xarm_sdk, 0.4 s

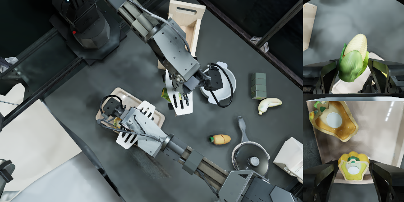R -113 73 21, 1 -2 -100, 98 21 0, 47. L 24 77 110, -1 2 -100, -55 -83 -1, 48. Camera -123 4 710, 15 17 -97, 73 -69 -1
right.set_servo_cartesian([-112.6, 72.7, 21.4, 180.0, 1.5, 102.0])
right.set_gripper_position(648)
left.set_servo_cartesian([24.4, 77.2, 110.4, -179.2, 1.2, -33.5])
left.set_gripper_position(654)

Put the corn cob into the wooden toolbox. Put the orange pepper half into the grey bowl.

right.set_servo_cartesian([-54.6, 35.1, 93.9, 179.9, 0.1, 78.6])
right.set_gripper_position(354)
left.set_servo_cartesian([117.9, 147.2, 163.7, -180.7, 0.2, -40.5])
left.set_gripper_position(329)
